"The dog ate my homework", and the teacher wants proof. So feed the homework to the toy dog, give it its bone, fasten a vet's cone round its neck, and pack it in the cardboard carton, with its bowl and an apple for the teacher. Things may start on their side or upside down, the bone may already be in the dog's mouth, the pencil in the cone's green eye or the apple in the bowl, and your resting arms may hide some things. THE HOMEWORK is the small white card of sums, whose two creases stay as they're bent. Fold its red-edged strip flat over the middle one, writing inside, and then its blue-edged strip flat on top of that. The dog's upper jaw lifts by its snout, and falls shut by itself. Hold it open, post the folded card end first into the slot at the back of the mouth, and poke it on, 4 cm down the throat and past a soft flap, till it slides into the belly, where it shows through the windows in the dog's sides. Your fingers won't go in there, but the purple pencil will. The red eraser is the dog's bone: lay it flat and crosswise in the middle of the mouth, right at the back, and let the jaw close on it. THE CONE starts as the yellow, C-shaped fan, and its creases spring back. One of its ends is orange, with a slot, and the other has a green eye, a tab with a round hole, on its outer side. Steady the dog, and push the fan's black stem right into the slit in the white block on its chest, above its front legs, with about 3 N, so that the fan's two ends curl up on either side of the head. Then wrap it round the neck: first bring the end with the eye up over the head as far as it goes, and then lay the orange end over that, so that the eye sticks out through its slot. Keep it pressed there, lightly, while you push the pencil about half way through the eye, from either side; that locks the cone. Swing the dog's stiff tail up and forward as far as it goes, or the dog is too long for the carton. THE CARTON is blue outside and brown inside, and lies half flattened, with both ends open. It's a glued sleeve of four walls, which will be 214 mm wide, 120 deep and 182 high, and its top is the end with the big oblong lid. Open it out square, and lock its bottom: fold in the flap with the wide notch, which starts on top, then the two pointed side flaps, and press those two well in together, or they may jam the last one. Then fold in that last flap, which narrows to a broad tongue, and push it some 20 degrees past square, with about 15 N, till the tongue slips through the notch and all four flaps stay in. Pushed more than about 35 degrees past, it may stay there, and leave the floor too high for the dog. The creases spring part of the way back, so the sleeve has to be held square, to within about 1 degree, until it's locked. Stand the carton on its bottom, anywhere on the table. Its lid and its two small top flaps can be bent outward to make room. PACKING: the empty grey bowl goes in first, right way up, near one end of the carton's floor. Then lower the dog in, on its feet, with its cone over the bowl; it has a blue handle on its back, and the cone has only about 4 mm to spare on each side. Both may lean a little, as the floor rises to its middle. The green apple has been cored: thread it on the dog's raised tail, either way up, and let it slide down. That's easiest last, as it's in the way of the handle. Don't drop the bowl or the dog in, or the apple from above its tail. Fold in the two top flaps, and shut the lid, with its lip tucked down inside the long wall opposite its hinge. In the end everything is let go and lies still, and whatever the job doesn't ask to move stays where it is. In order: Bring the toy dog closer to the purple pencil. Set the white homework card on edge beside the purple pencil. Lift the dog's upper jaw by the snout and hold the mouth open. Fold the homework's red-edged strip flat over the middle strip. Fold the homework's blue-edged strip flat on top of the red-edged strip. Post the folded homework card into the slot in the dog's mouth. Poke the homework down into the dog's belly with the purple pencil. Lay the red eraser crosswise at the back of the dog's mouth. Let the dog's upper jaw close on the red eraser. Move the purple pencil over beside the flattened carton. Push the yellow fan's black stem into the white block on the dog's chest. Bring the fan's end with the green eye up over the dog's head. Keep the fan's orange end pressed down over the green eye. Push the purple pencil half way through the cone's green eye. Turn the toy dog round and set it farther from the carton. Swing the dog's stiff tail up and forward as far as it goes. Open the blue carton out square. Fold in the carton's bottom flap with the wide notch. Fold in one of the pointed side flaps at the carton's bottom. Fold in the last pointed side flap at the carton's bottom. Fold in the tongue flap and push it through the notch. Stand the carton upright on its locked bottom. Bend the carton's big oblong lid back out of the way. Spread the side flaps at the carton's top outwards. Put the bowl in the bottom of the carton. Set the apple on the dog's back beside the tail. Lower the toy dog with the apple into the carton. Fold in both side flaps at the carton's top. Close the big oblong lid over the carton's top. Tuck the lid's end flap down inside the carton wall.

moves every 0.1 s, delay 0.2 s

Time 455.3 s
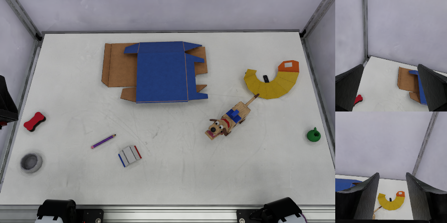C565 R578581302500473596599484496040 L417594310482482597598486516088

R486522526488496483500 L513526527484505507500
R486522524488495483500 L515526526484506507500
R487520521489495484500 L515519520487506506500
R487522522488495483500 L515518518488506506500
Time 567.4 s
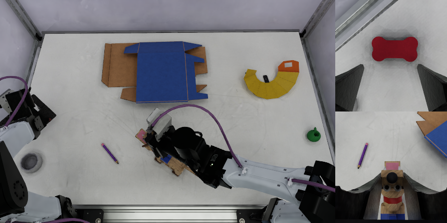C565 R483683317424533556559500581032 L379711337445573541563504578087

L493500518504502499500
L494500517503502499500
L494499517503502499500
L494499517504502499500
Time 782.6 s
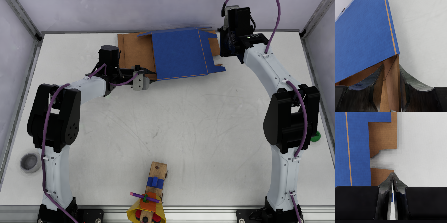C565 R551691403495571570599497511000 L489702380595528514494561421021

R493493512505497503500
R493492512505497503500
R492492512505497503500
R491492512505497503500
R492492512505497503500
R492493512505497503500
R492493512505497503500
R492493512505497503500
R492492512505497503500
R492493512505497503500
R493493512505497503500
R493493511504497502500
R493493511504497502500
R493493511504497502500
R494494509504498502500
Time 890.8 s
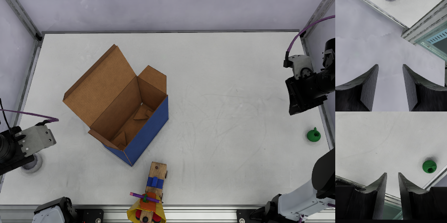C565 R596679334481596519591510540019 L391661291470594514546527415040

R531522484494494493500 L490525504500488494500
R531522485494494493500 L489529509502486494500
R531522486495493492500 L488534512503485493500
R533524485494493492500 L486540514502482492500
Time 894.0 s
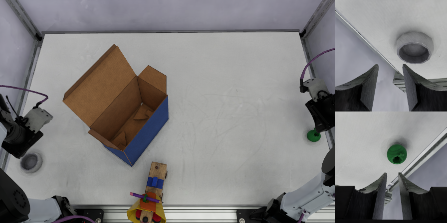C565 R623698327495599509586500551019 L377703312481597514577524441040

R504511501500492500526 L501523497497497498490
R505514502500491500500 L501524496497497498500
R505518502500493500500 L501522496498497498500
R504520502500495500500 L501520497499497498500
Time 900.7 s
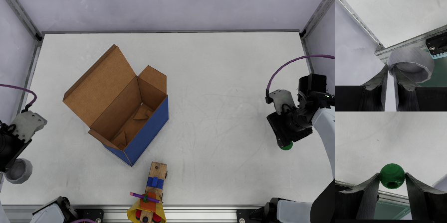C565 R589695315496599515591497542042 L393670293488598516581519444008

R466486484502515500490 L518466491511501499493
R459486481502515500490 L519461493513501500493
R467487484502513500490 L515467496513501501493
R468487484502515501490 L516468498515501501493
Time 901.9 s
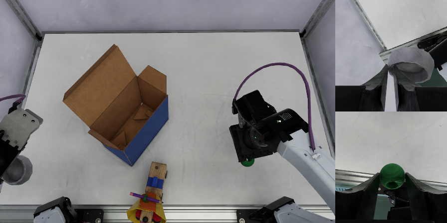C565 R556689301499598518598497521042 L406646288489590543579534449008

R468482492505517501490 L517474519513498495493
R460480490505517500490 L523471525514499493493
R468483493505515501490 L517475522512498494493
R469483493505516500490 L519481525508496494493
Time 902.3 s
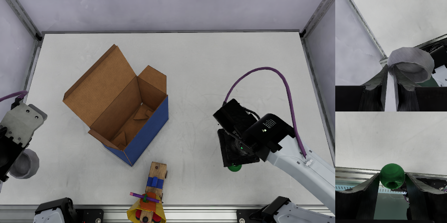C565 R545685296500598520599497513042 L412641291495586550579535449008

R469483492505517500490 L523482528507495494493
R461480490505516500490 L531480534506497493493
R468483493505514501490 L524483530507495494493
R472483493505514501490 L523487529505493495493
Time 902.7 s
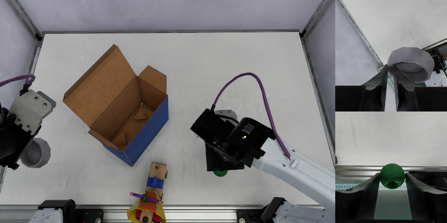C565 R535683293502598522600497504042 L420638297502587550579529446008

R473483492505514500490 L525490529504493496493
R467481490505514500490 L533488532504495496493
R473484493505512500490 L527488527505496496493
R480486495505512500490 L526493527506495496493
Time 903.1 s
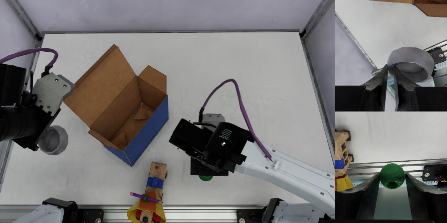C565 R524680289504597523600497495042 L429639305505590544580523445008

R484486496505511500490 L527495526508495496493
R480484495505510500490 L534496530509496496493
R483486496504508500490 L530494530510497496493
R487488497504507500490 L530497532511496496493
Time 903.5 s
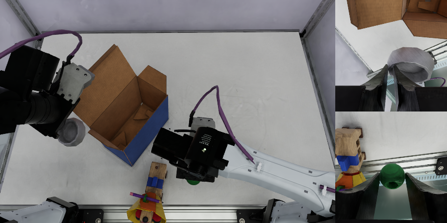C565 R516678286506597524599498487042 L438641310505592539581519445008

R492489498504507499490 L530499533513496495493
R491488497504506499490 L535502534514496495493
R493489498504504500490 L537509534512497496493
R497490500504503500490 L533514533510497497493
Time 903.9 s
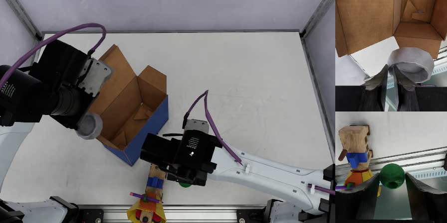C565 R511677285507597524598498482042 L446644315505592539581519445008

R501491501504503499490 L527512531509497497493
R501490502504502499490 L520509526508497498493
R501490502504502500490 L515506522507497498493
R500491502504501500490 L511506518506498499493
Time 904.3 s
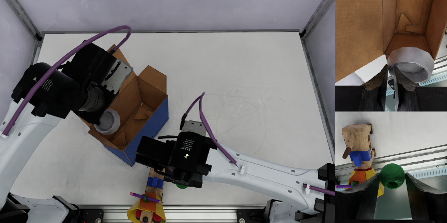C565 R510677284507597525598498480042 L455651321505592540582519445008

R500491502504501500490 L508506516505498500493
R500491502504501500490 L507503514506499499493
R500491502503501500490 L506502513506499500493
R500491501503501500490 L505502512505499500493
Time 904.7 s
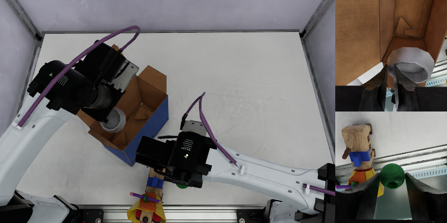C565 R510677284508597525598497480042 L457655323503592538582519446008

R500491501503501500490 L505503512505499500493
R500491501503501500490 L505504511504499500493
R500491501503501500490 L504502511505499500493
R500491501503501500490 L504498511506500499493
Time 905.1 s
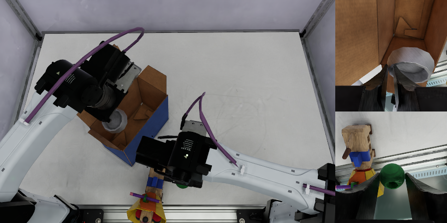C565 R510677284508597525598497480042 L458658324501593536582520446008

R500492502503501500490 L504496510506500499493
R501495501 L504495510507500499493
R502498501 L503495510507500499493
L503495510507500499493
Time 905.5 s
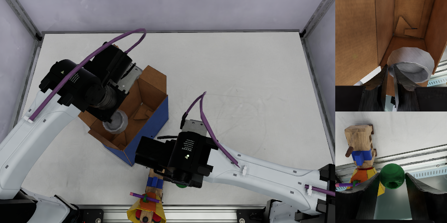C565 R510674284507596527598498479042 L458659324500594535582520446008

L503495510507500498493
L503495510507500498493
L503494510507500498493
L504493510507500498493
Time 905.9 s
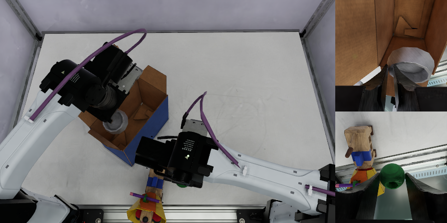C565 R510674284508596527598498479042 L458659324500594535582520446008

L504493510507500498493
L504508510503501501493
L505523510500501504493
L505523510500501504493
L505529511499502505493
L506530512499502504493
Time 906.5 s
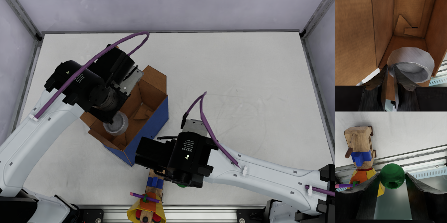C565 R510674284508596527598498479042 L458664324498595531581520445008

L506525511501502503493
L505531510499503504493
L505534510499503505493
L504526510501503503493
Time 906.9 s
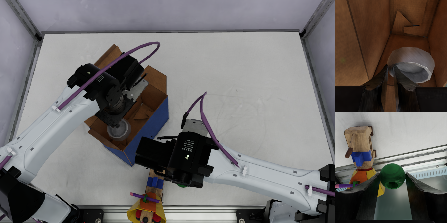C565 R510674284508596527598498479042 L458675323491597522579520443008

L503530509501503503493
L502531508501503503493
L501535507500503503493
L501538507499503504493
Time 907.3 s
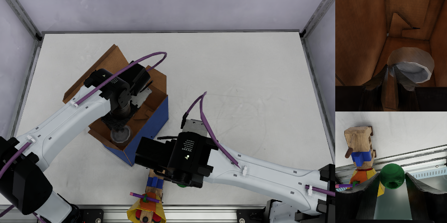C565 R510674284508596527598498479042 L458685323487598516578520441008

L501535507501503503493
L501529508502503502493
L502517509504503500493
L503513509505503500493
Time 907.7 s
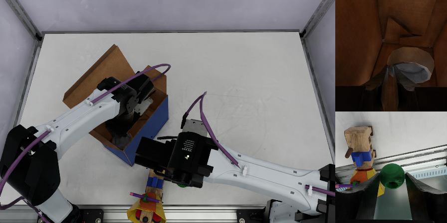C565 R510674284508596527598498479042 L457697322483598509578519440008

L502513508505503500493
L501510507505503500493
L500511507504503500493
L501509507505503500493
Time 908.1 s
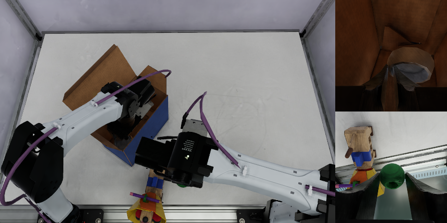C565 R510674284508596527598498479042 L457702322483598509577519440008

L501510507505503500493
L501507507504503500493
L501507507504503500493
L501506507504503500493
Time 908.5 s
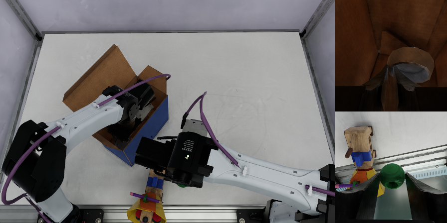C565 R510674284508596527598498479042 L457705321483598509577519440008

L500508506504503501493
L500508506504503501493
L500505506504503501493
L500502507504503500493
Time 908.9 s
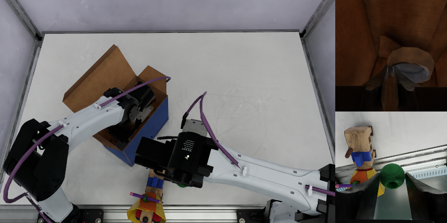C565 R510674284508596527598498479042 L457708321483598509578519440008

L500499507504503500493
L500499506504503500493
L500499506504503501493
L500498506504503501493
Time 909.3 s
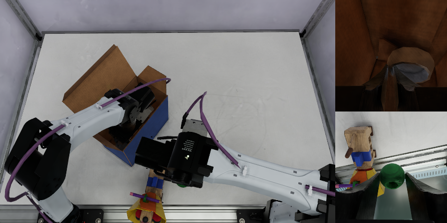C565 R510674284508596528598498479042 L457709321483598510578519440008

L500498506504503501493
L500498506504503501493
L500498506504503501514
L500498506504503501513
L500498506504503501511
L500498506504503500500
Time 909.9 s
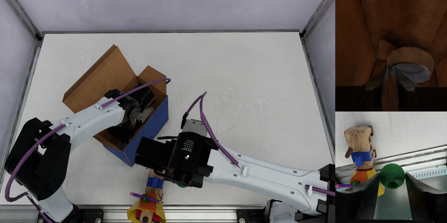C565 R510674284508596528598498479042 L457709321483598510577520440020

L500498505503502500500
L500498503
L501488504
L502478505
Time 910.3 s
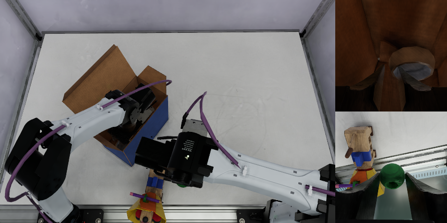C565 R510674284508596528598498479042 L457709322482598512576521438020

L503464506503500499500
L505451509504500498500
L506442509506500496500
L504437507508500495500
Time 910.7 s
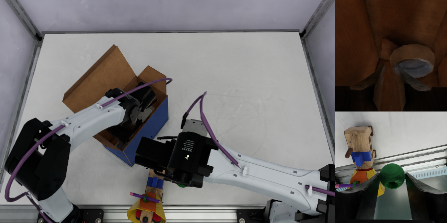C565 R510674284508596528598498479042 L457707323482598512576522438020

L502437504508500494500
L501438502508500494500
L501439501508500494500
L501440500508500494500
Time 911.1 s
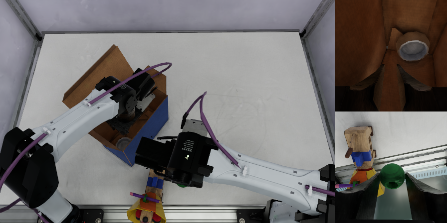C565 R510674284508596528598498479042 L459692326486597519577522440020

L499454499506500495500
L499454498507500495500
L498452497507500495500
L499449498508500494500
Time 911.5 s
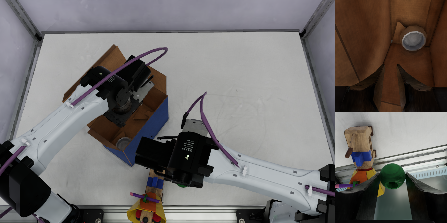C565 R510674284508596528598498479042 L460677327491596526578523441020

L499443498509500493500
L496442495510500492500
L492444490508499492500
L487447484507498491500
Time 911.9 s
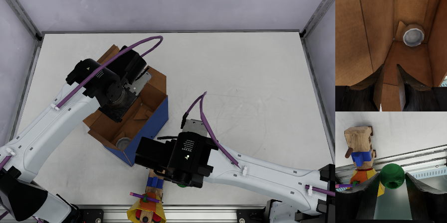C565 R510674284508596528598498479042 L461667328495595531579523443020

R487498505 L482454477505497491500
R475496510 L478459472504496490500
R465496514 L473468467503495488500
R464503515 L471474464503494486500
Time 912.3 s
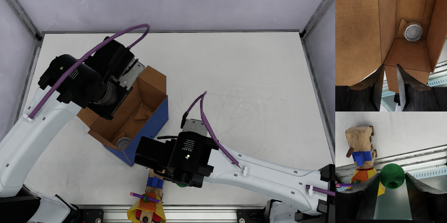C565 R507672285506596528598501479042 L457653323501592538580522445020

R472509512499500496490 L471483462502494485500
R479509510499500496490 L474492462500495486500
R485508508499500496490 L480497468499496487500
R487507508500500496490 L486500475499497489500
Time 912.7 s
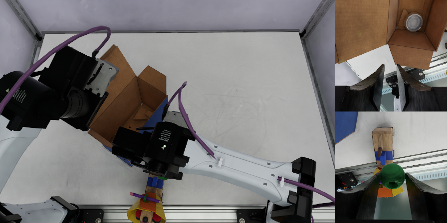C565 R497671289504596529598502479042 L448646314507590543585516451020

R489509507500500496490 L490501480499498490500
R492510506499500496490 L493500483500499492500
R495510505499500496490 L495499486500500492500
R496509505499500497490 L497498489500501493500
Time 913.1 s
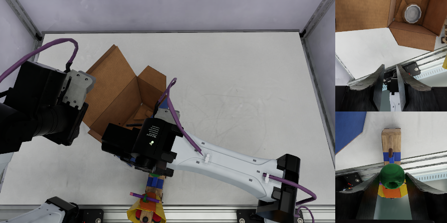C565 R492671291504596529598502479042 L442646307512589544589509456020

R498509504499500497490 L498499490500501494500
R499509503499499497490 L498500491500501495500
R499509503499500496490 L498500490500501495500
R499509503499500497490 L497499490500500494500
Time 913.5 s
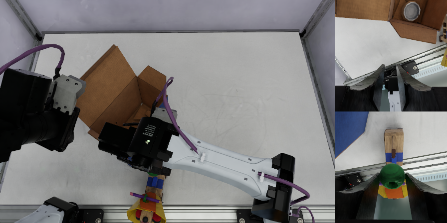C565 R491671291504596529598502479042 L439646304515588545590506457020

R499510503499500497490 L499498492500500495500
R500510503499500497490 L502499495500501495500
R500510503499500497490 L504499497499502496500
R500510503499500497490 L504500498499501497500
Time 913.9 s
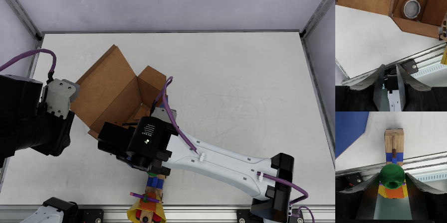C565 R490671291504596529598502479042 L438646302517588545591504458020

R500510503499500497490 L503499499500501497500
R500510503499500497490 L503499499500501497500
R500510503499499497490 L503499499500501497500
R501508503 L503499499500501497500
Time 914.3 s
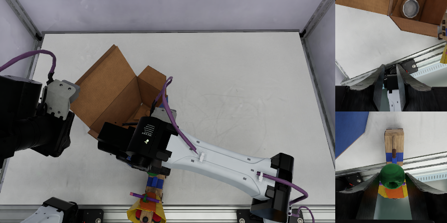C565 R490671291505596529598502479042 L438646301517588545590504457020

R501505502 L504499499500501497500
R501502502 L504499499500500497500
R501502502 L503499499
R501502502 L503499499
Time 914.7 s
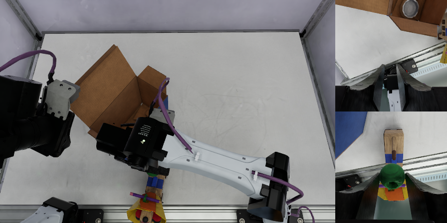C565 R490673291507596528598500479042 L438646301518588545590504457020

R501502501 L503499499
R501502501 L503499499
R501502501 L503498499
R501502501 L503498499
R501502501 L503498499
R501502501 L502498500
R500502501 L502498500
L502498500
L502498500
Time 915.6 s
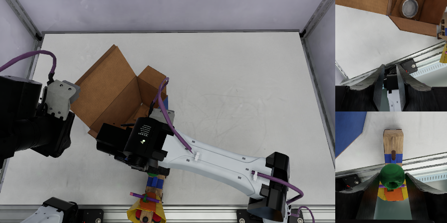C565 R490673291507596528598499480042 L438646301518588544590503457020

L502498500
L502498500
L501498500
L501498500
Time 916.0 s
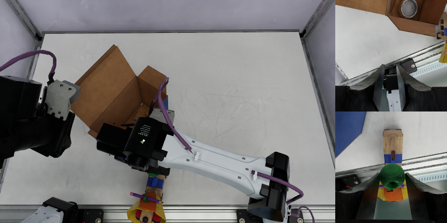C565 R490673291507596528598499480042 L438646301519588544590503457020

L501498500
L501498500
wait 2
R501503501
R502506502
R503506503
R502505503499501500490
